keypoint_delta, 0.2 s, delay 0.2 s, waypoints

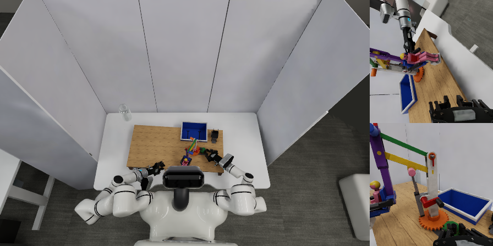R 174 1378 543, -66 34 67, 71 -1 70, 20. L -119 1367 432, 69 57 45, -30 79 -53, 22. Camera 1510, 2 87 48, 100 -2 0

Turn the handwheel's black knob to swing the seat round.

R492504506503500503497500497 L500500500502497502499504497
